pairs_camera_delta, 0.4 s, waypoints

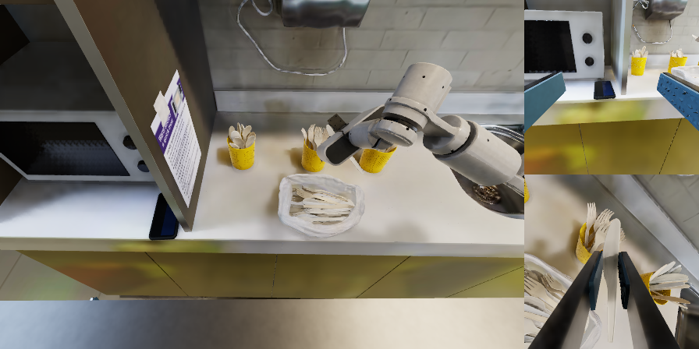R 200 -102 683, 1 -13 99, 79 -61 -9, 15. L -282 262 488, 8 -79 61, 100 6 -5, 94. Base. Head 0 52. Camera 681, 0 -62 -78

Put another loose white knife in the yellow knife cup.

R: position x=+56 y=-39 z=-4 rotation rx=+21.7 ry=+4.8 rz=+15.1 grip=-5 | L: position x=+0 y=+0 z=+0 rotation rx=+0.1 ry=+0.0 rz=+0.1
